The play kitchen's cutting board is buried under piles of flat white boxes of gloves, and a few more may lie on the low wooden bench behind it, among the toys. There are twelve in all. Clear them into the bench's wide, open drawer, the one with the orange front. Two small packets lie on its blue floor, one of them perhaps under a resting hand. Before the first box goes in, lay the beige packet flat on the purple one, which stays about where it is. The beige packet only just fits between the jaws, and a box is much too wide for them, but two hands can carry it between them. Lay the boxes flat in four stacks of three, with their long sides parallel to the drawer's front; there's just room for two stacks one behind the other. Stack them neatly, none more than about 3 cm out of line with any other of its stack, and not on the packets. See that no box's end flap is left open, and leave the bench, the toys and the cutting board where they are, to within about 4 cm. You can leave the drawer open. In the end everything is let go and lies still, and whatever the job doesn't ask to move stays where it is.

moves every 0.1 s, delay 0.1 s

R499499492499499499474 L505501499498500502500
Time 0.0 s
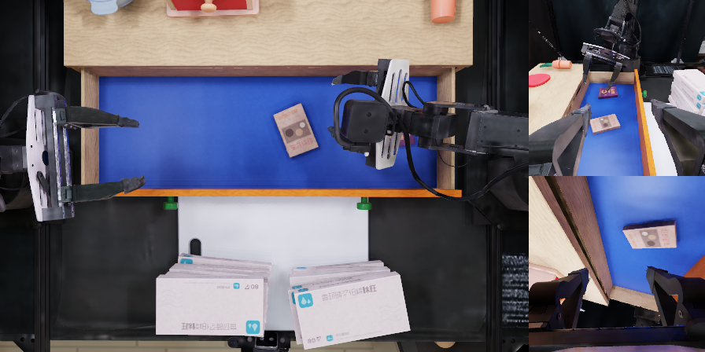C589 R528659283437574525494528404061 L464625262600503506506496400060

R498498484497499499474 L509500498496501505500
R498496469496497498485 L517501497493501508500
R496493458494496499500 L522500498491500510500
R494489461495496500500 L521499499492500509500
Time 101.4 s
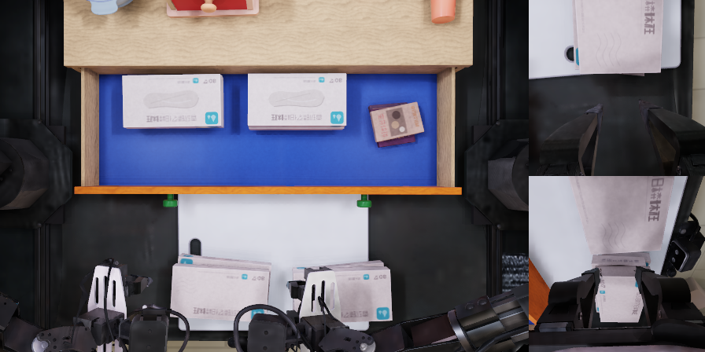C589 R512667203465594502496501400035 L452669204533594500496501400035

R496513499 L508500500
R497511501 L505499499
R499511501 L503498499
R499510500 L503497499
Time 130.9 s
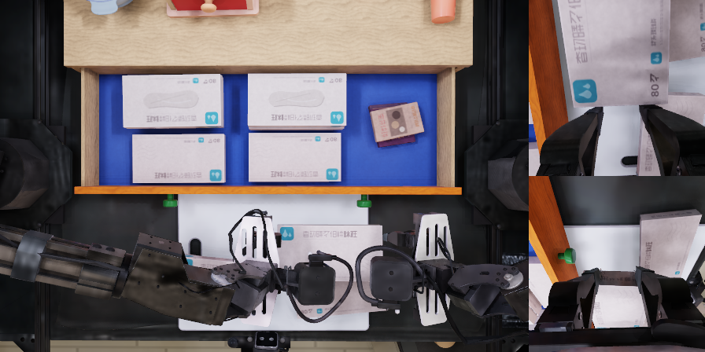C589 R550663223466594501499501400035 L505665222532595501498501400035

R477482537498505505500 L503480541498496493500
R475483540498505506500 L501481542499497493500
R476483534498505506500 L503482536499497493500
R476486535498505506500 L502484537498496492500
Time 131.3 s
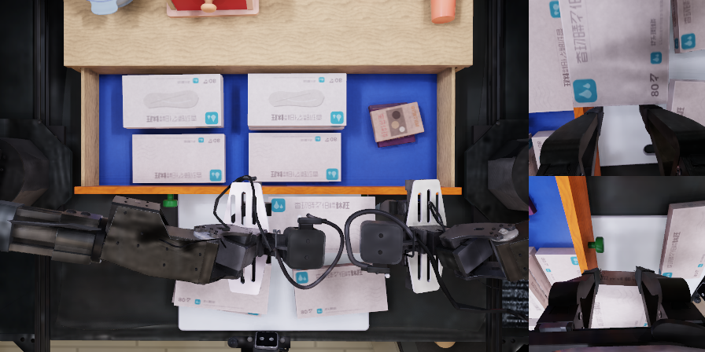C589 R546660235467594501499501400035 L501662234532595500498501400035

R474488537498504506500 L500486537498497492500
R476489532498505506500 L502487532498496493500
R476490533498504506500 L500489533499496494500
R474489533498503507500 L499489531499498493500
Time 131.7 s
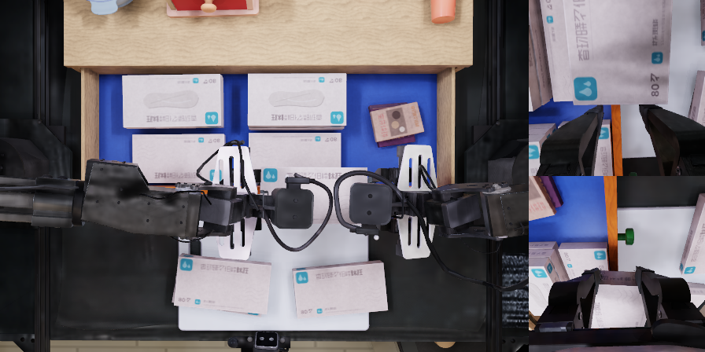C589 R543659246467594501498501400035 L498661246532595501500501400035

R476490531498503507500 L500490528498498493500
R477492527499503506500 L501494525498498494500
R478494522499502506500 L503496519499499494500
R480495519499501506500 L503496515499499495500
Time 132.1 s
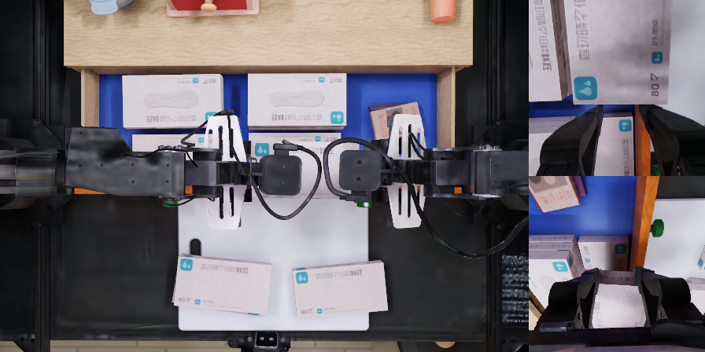C589 R539660257467594501499500400035 L494660257533594501500501400035

R481495516499501506500 L504496513499499495500
R482493512499501506500 L505496509499499495500
R485495506499501506500 L507496504499499495500
R487496502499501505500 L508498500499500495500
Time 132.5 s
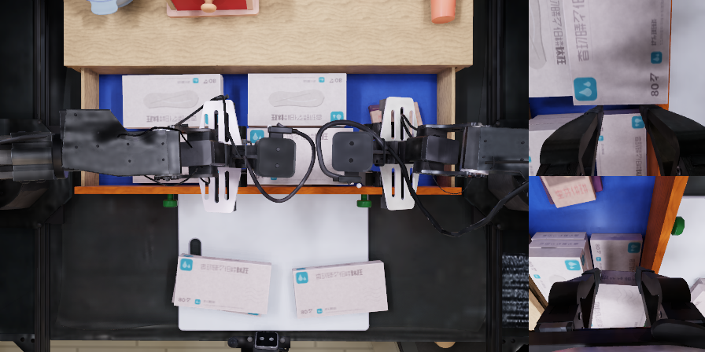C589 R538661262467594501500501400035 L493662261532595501500501400035

R489499500500501505500 L508500498499500495500
R491501499500500504500 L508501498499500495500
R492502499500500504500 L509502498499499496500
R493501499499501503500 L510500499499499496500
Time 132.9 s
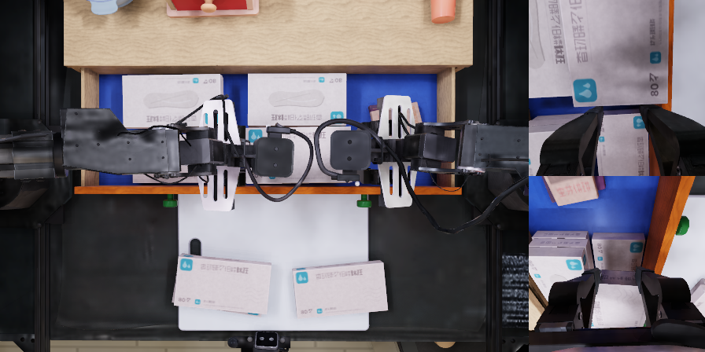C589 R537662263466594501501501400035 L492663262533595500499501400035

R493500499499501503500 L509499499499499496500
R493499499499501504500 L509498499499499496500
R493498499499501504500 L509498499499499496500
R492498499499501504500 L509498499499499496500
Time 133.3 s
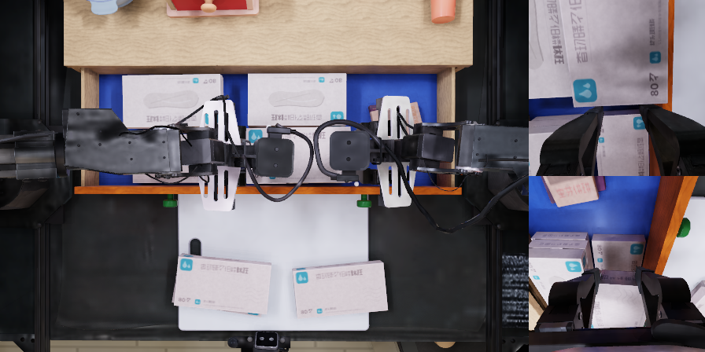C589 R537663263466594501501501400035 L492664262532595500498501400035

R492497499499501504500 L509497499499499495500
R492497499499501504500 L509498499499499496500
R492497499499502504500 L509497499499499496500
R492497499499502504500 L509497499499499496500
R492497499499502504500 L509497499499499496500
R492497499498502504500 L509497499499499496500
R492497498498502504500 L509497499499498496500
R492497499499502504500 L509497499499498496500
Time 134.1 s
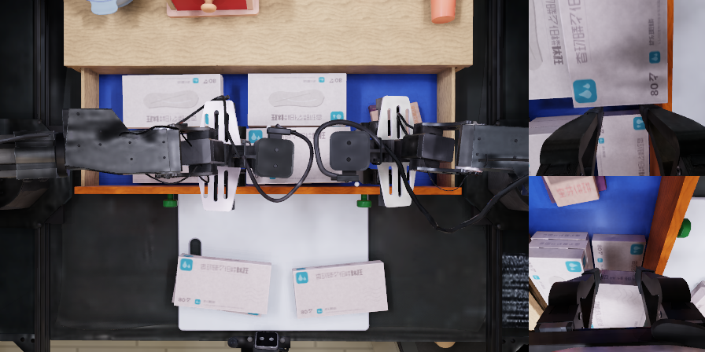C589 R537663263466594501502502400035 L492664261533595500498501400035

R492497499499502504500 L509497499499499496500
R493507497499502504500 L509506499499499496500
R494517496499502504500 L509514499499499496500
R494529495499502503500 L508526500499499496500
R494536495499502503500 L508534499499500496500
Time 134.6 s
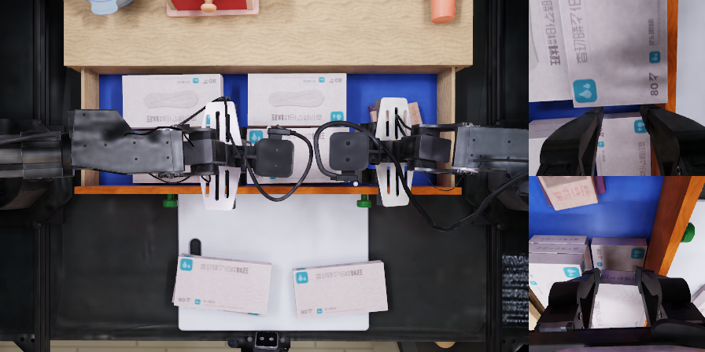C589 R537667263466594501501502400035 L493668262533595500498501400035

R494526496499502503500 L508525499499499496500
R494519497499502503500 L507519499500499496500
R494517497499502503500 L507517499500499496500
R494513497499502504500 L507513499499499497500
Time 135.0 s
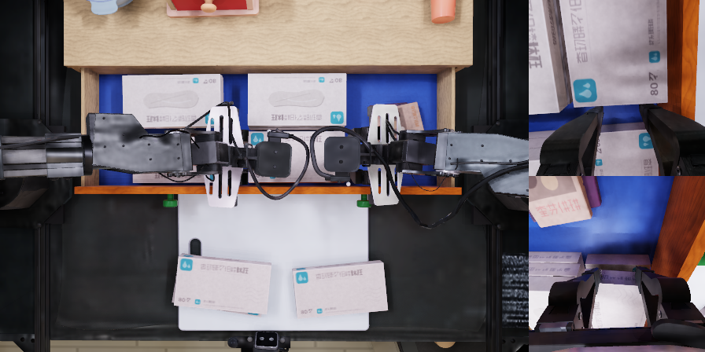C589 R538677263467594501501502400035 L493677262533594500497501400035

R494507497499501504500 L507507498499499497500
R501506498499501501500 L501506499499498499500
R507508499499502498500 L495508500499498501500
R513506499498502498500 L490505500
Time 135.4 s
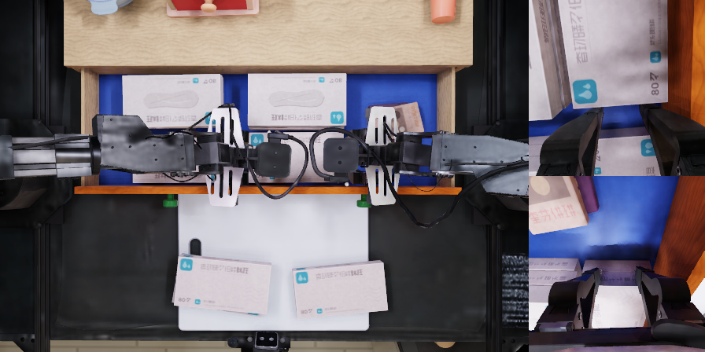C589 R537680262466594501500502400035 L493680262533594500497501400035

R519504500498502498500 L485501500499499500500
R512489500499500500500 L489488499
R502475501500499502500 L496476499500499499500
R496463494501498502500 L493466492
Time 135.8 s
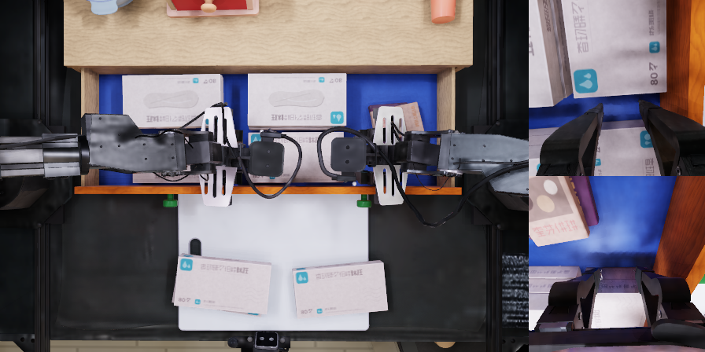C589 R541679262467595501500501400035 L490678262533594500497500400035

R490453487 L491457486
R487464474 L484468475500501500500
R485479465500501501500 L479483466
R484489462 L475495464500502501500
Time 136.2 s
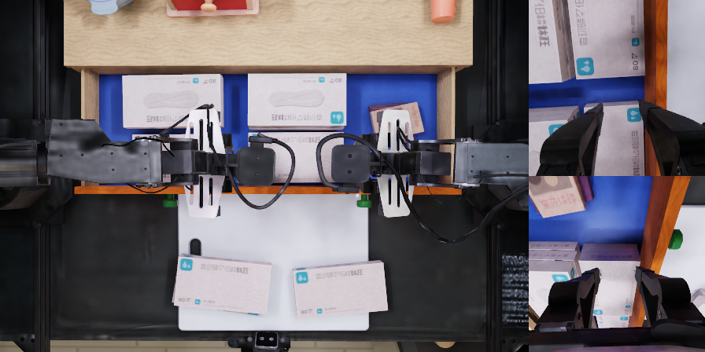C589 R538667258467594502500502400035 L487665258534594500498501400035

R483495461499502500500 L472502463
R482498461499503500500 L471503464499502501500
R482500462 L472504464
R482501461500501501500 L472507465
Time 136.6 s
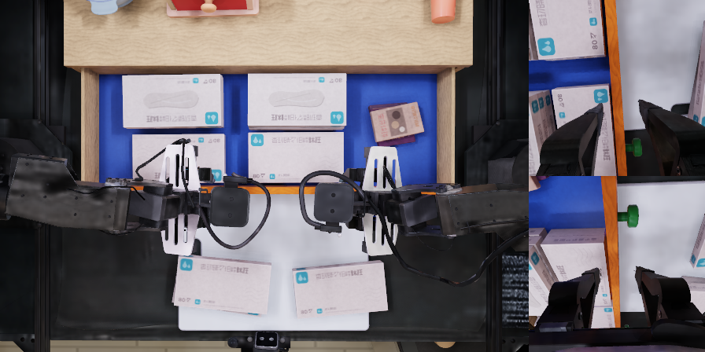C589 R532665245467594502496501400035 L479663245535594499497500400035

R482503460500502501500 L471510465500502502500
R483504460 L471511465501503502500
R483506460 L472513466501503501500
R483508460500501500500 L472516466501503501500
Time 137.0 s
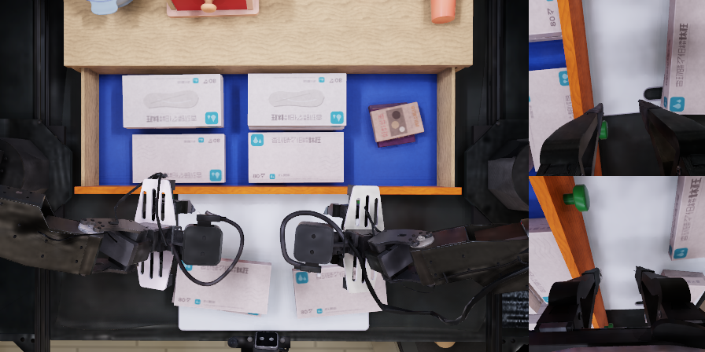C589 R526666232466594503494501400035 L471664233535594498495500400035

R483509461 L472517467501503502500
R484509460499501501500 L472517468501503502500
R484509460499501501500 L472518469501502502500
R484509462 L473518470
